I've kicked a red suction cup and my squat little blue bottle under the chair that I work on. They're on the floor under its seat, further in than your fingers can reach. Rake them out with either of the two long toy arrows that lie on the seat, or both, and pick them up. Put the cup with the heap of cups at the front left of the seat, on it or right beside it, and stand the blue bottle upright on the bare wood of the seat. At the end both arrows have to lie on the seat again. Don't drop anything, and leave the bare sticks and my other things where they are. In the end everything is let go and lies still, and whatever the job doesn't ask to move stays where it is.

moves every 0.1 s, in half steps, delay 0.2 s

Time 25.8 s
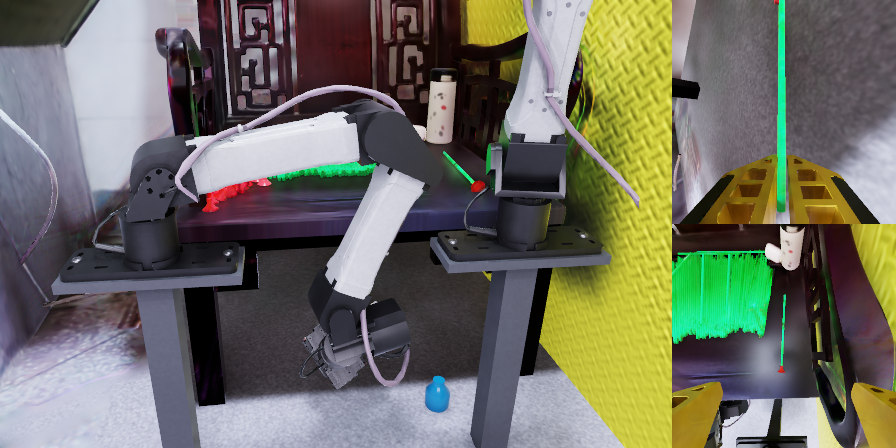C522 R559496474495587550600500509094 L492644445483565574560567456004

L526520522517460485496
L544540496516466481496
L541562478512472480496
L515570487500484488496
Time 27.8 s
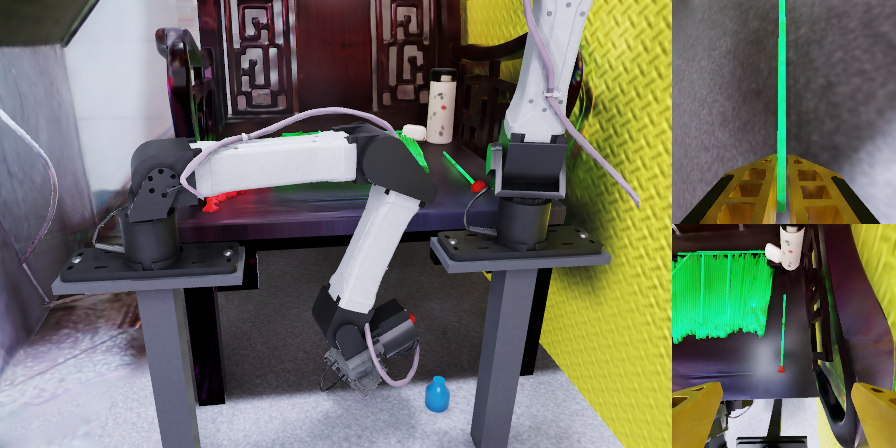C522 R559496474495587550600500509094 L508653444511571570571543445005

L478524459485544511496
L470528455487544514496
L467530453489544516496
L467530451491546516496
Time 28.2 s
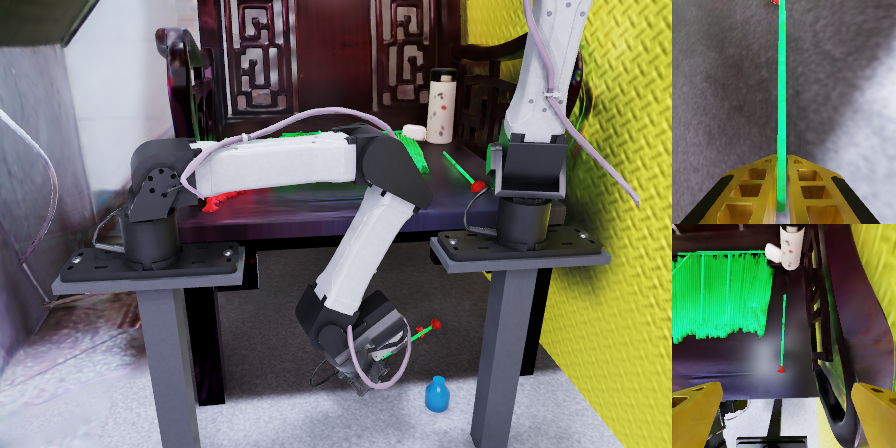C522 R559496474495587550600500509094 L510652441526572564561539431005

L469528451491546515496
L467526451493546515496
L467526449495544515496
L466524444497544516496
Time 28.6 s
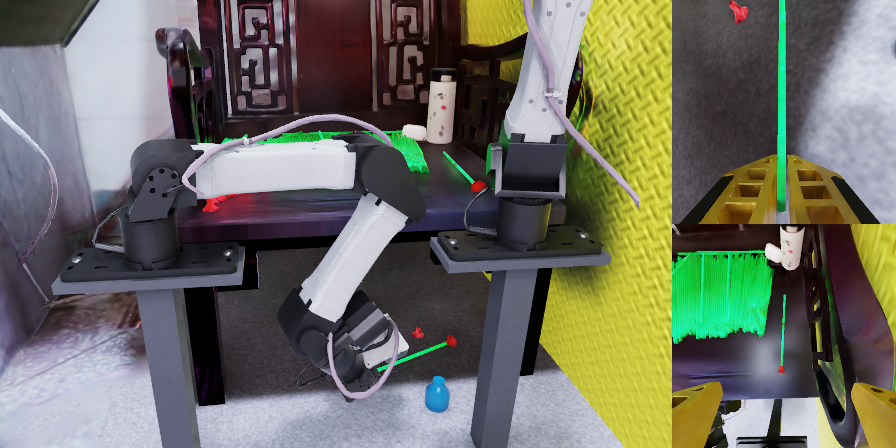C522 R559496474495587550600500509094 L510652437537573557546539420005

L467522442499544516496
L469522453497534516496
L471522464495526513496
L480508469497508504496
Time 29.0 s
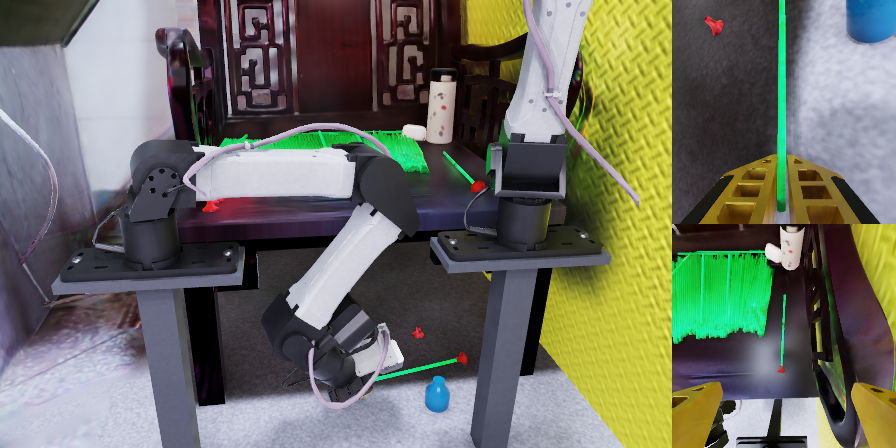C522 R559496474495587550600500509094 L508653433543574552531541414005

L479494473499492494496
L482468468490480498496
L484442470480470506496
L500408471475464505496
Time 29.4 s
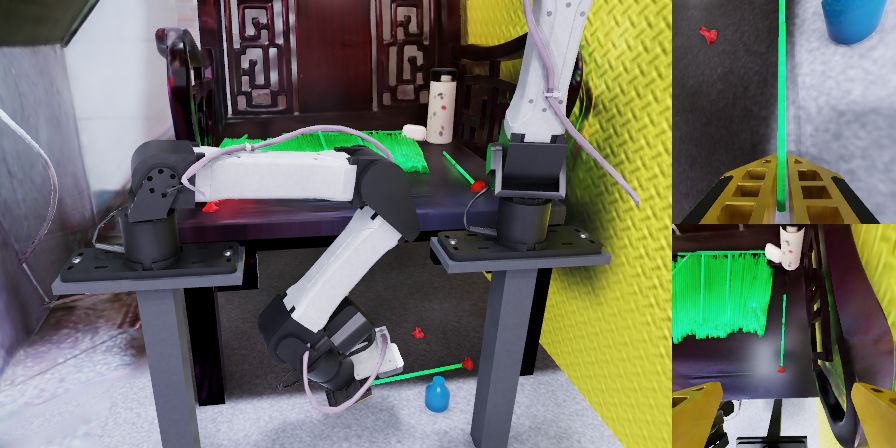C522 R559496474495587550600500509094 L507652429544574551531541414005

L531384476477460493496
L527382458476462485496
L511388443477462483496
L499430455482472486496
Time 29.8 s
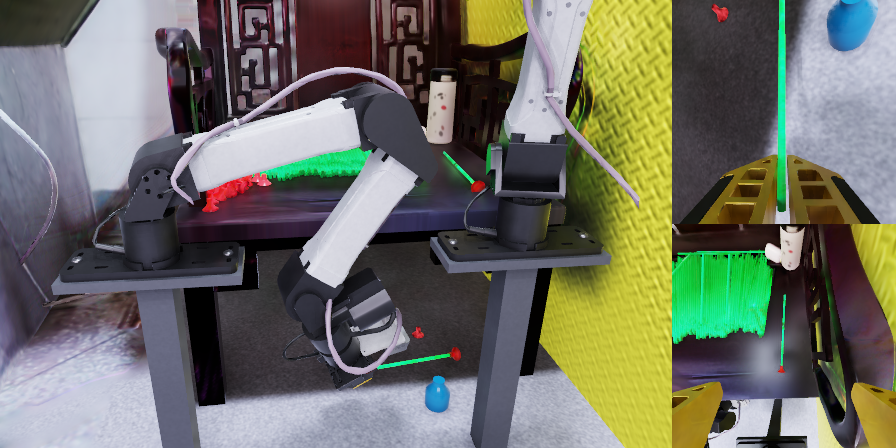C522 R559496474495587550600500509094 L508635424529583547543532416005

L498468477490480488496
L493496493495488495496
L485504493498494502496
L489502494
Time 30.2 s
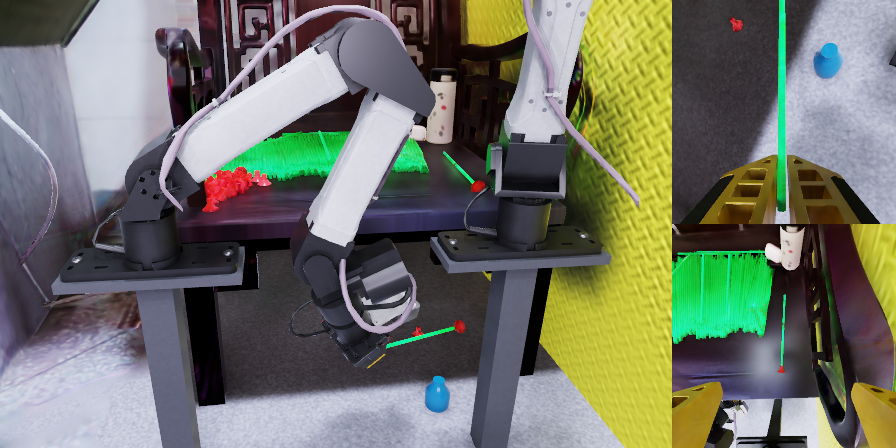C522 R559496474495587550600500509094 L509626419529584545555524420005

L491502494
L491502494
L495502497
L496502497
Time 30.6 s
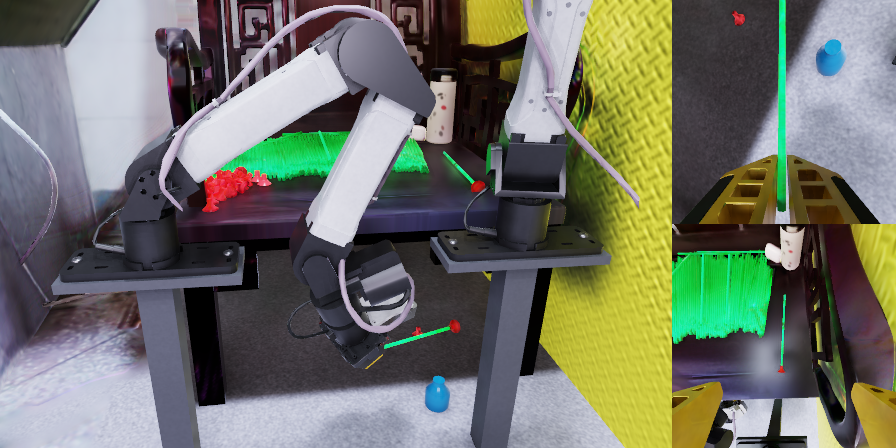C522 R559496474495587550600500509094 L509626419528585545556523421005

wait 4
L491514527507496504496
L485528554517492507496
L477542575522488511496
L479534563518490510496
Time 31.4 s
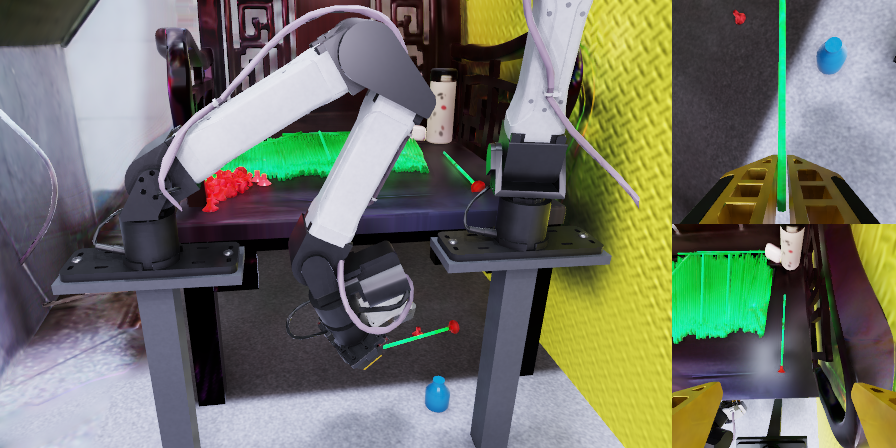C522 R559496474495587550600500509094 L508627420527584547557526422004

L479530563520492512496
L482534570524492513496
L479542586528488514496
L477532565522490513496
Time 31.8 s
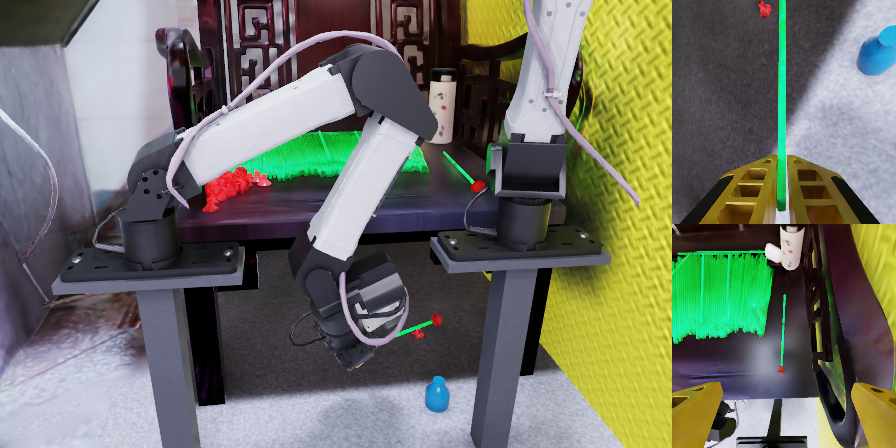C522 R559496474495587550600500509094 L505633430520580557560536428004

L478538559524490513496
L484548562528490514496
L481554564527488516496
L483562554527488518496
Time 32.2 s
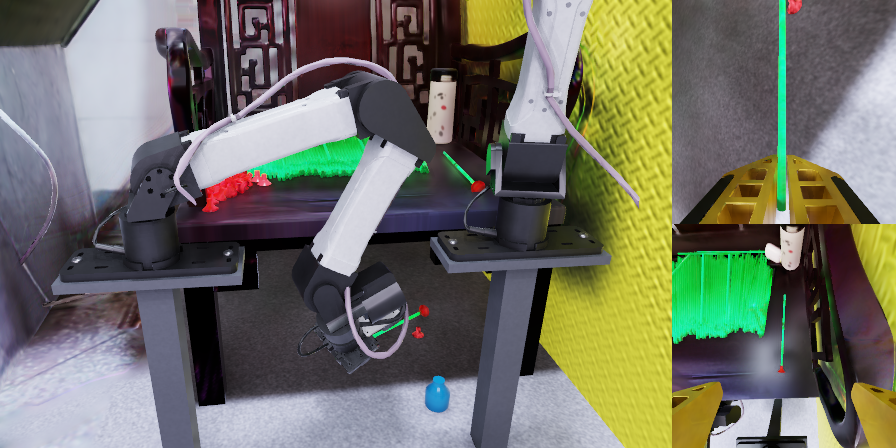C522 R559496474495587550600500509094 L504640440514573567562546437004

L495568544525490517496
L496558532519492516496
L498546530507498516496
L507540534498504518496
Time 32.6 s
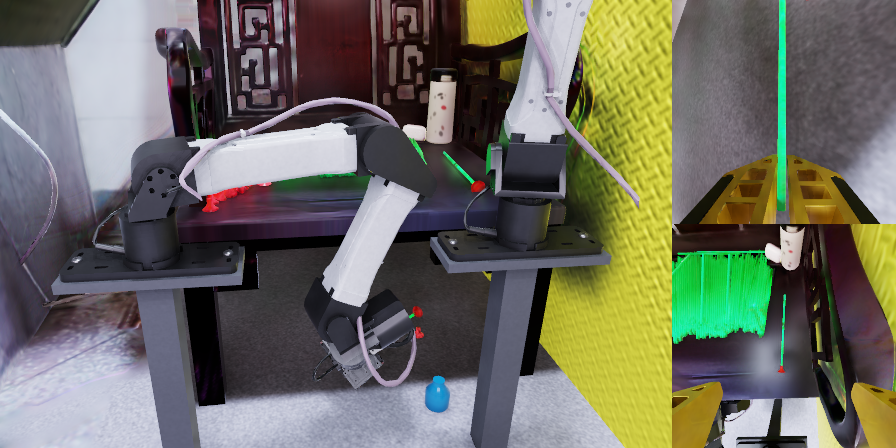C522 R559496474495587550600500509094 L505650447505565576562558446004

L507532526495506513496
L497524514496506509496
L491520494496510507496
L493520484496512507496
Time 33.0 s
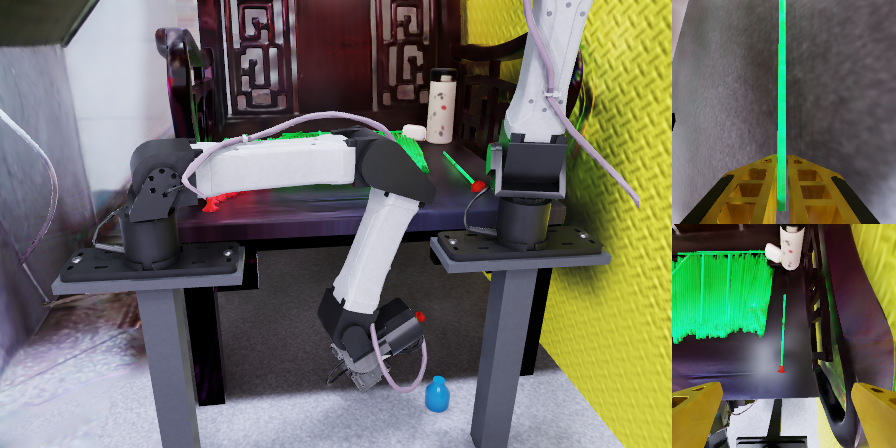C522 R559496474495587550600500509094 L508653451503565576558561446004

L496518479497516505496
L497518475497518505496
L493518472496522507496
L485520471494524509496
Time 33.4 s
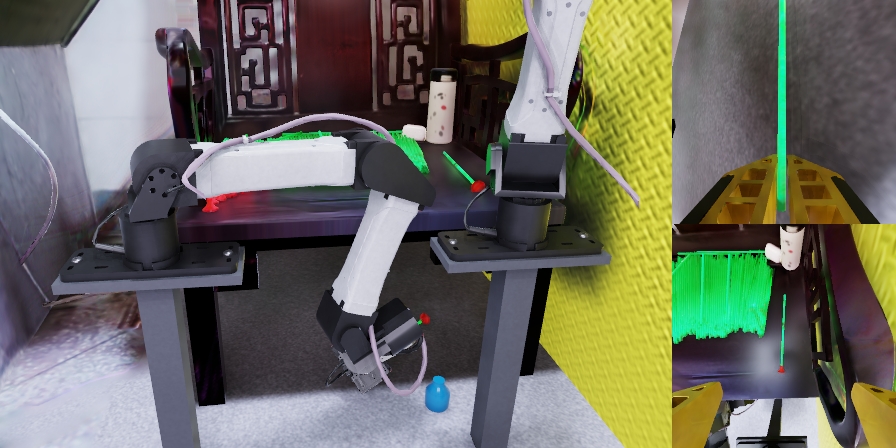C522 R559496474495587550600500509094 L509653450507564577556561444004

L481520474494526509496
L479520473494528509496
L479522473492530509496
L481524474492532511496
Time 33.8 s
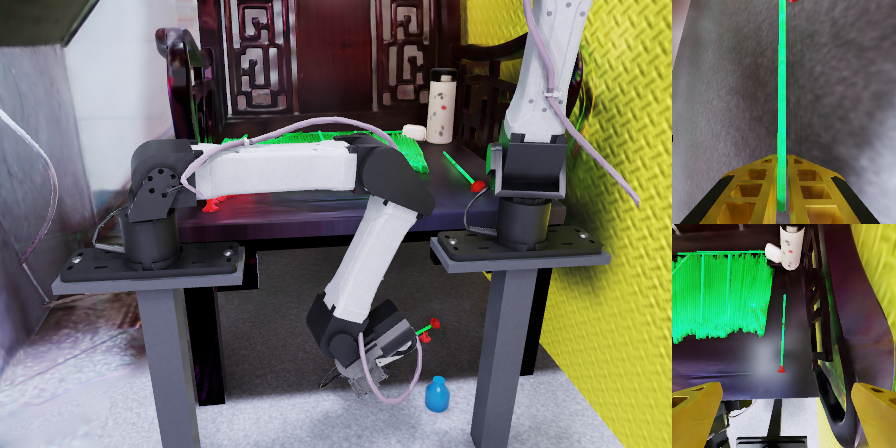C522 R559496474495587550600500509094 L509652447515563576550561439004

L483524472490532510496
L485524471490532510496
L487522473489530506496
L487520473487528505496
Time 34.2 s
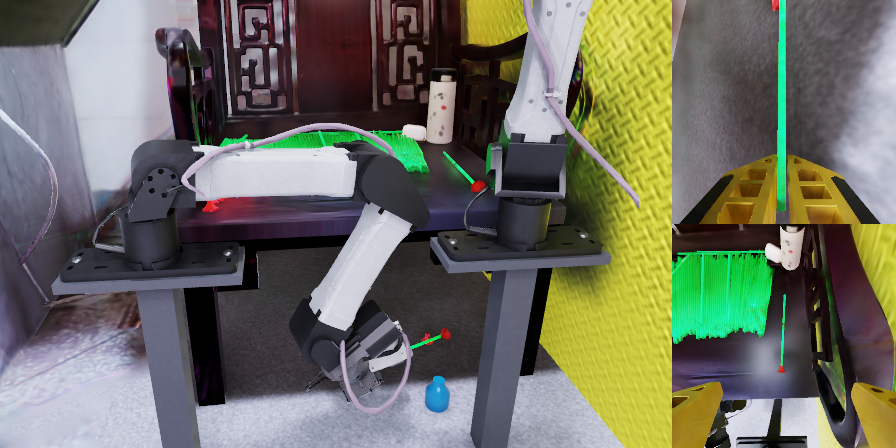C522 R559496474495587550600500509094 L509653444526565572541560431004

L487520471485526505496
L488518469485524503496
L490518467484522501496
L489518465482520500496
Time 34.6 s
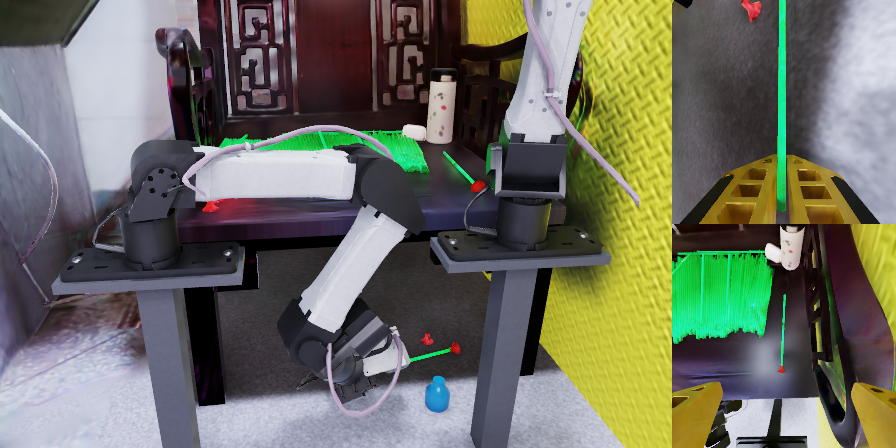C522 R559496474495587550600500509094 L509653440534568565532557424004

L489518461480518498496
L490518459478518498496
L491518455476518497496
L491518451474516497496
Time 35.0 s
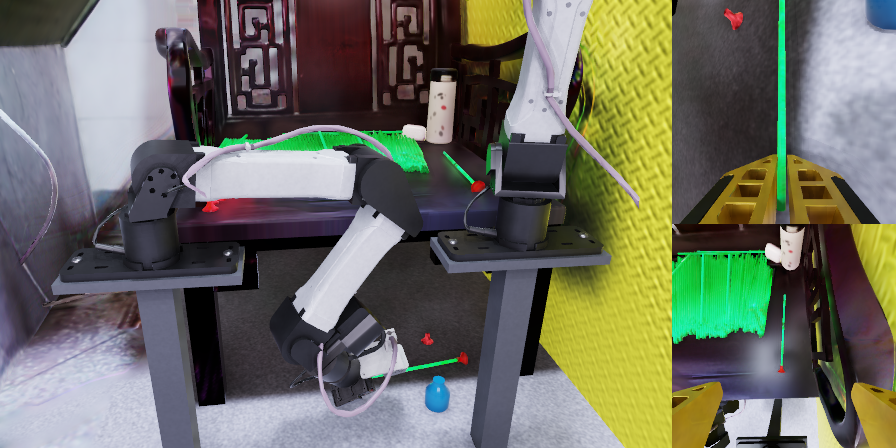C522 R559496474495587550600500509094 L509653436540571558528551419005

L492516460480514500496
L492516468484512501496
L491502476489500494496
L489490475493488486496
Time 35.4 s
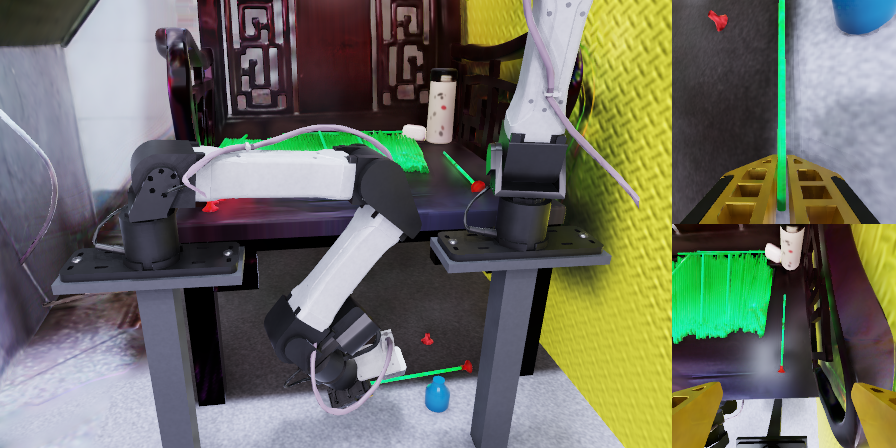C522 R559496474495587550600500509094 L509654433543573553527545415005

L488460469485478491496
L487436471478470498496
L503402474474462499496
L531382478476458489496
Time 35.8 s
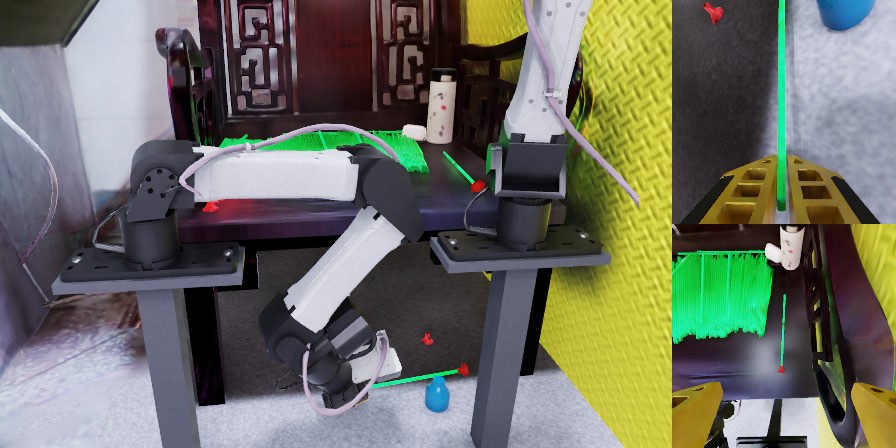C522 R559496474495587550600500509094 L504650427537579549530540413005

L536378464477458481496
L528384453478458477496
L517424465484468480496
L515462485489478482496
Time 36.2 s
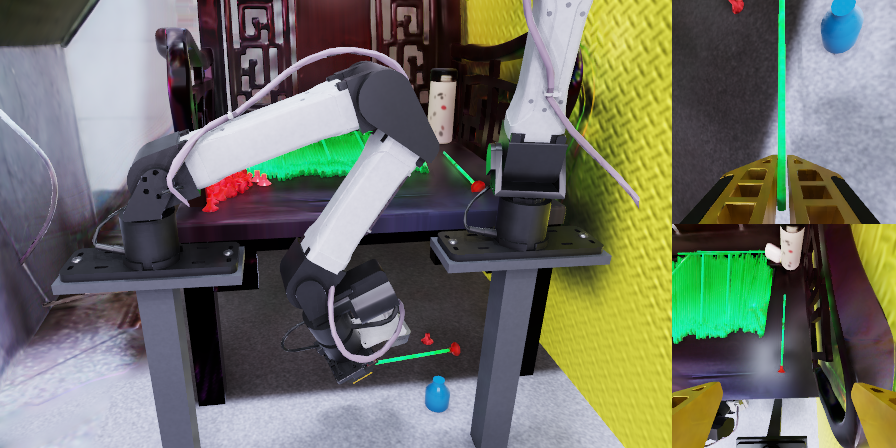C522 R559496474495587550600500509094 L506631420527585545545530416005

L508490502494486489496
L500496502497492495496
L504496503499496496496
L505496503
